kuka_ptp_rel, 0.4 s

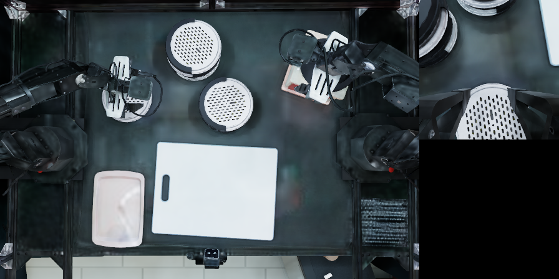R joints -41 -21 35 6 57 -22, 184 -230 158, 11 28 -95, -93 36 0, 60. L joints 40 -11 46 -26 38 66, 152 193 79, -3 -43 -90, -99 15 -3, 49. Camera 2 -5 867, 3 1 -100, 0 -100 -1

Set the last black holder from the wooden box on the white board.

R: PTP_REL {A1 -10.32, A2 -0.33, A3 -0.25, A4 -0.79, A5 3.17, A6 -0.58}
R: GRIP(60.7)
L: PTP_REL {A1 12.42, A2 -3.47, A3 5.95, A4 -3.40, A5 3.71, A6 16.55}
L: GRIP(50.1)
